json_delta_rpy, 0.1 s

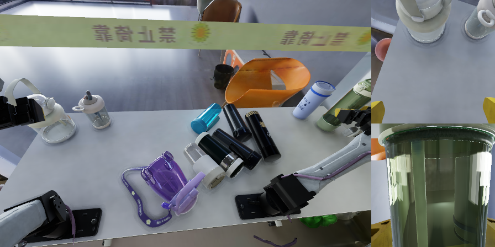R 310 -759 117, 94 17 -30, -17 98 1, 72. L 184 378 236, 46 17 -87, 35 -94 0, 93. Camera -95 -5 542, 64 -10 -76, -10 -99 5

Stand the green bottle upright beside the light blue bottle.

{"right": {"position": {"x": -0.3, "y": -0.2, "z": -0.1}, "rotation": {"roll": -0.1, "pitch": 0.3, "yaw": 0.0}, "grip": 0.99}}
